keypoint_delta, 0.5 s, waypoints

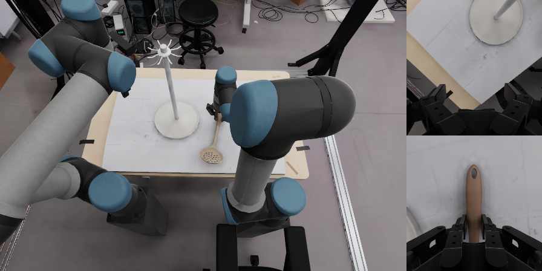R 96 921 563, 0 100 0, 98 0 -21, 21. L -278 632 502, -1 100 0, 74 1 -67, 85. Camera 948, 2 89 45, 100 -2 0

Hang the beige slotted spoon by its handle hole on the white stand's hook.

R494436503521500485479501517 L500500500
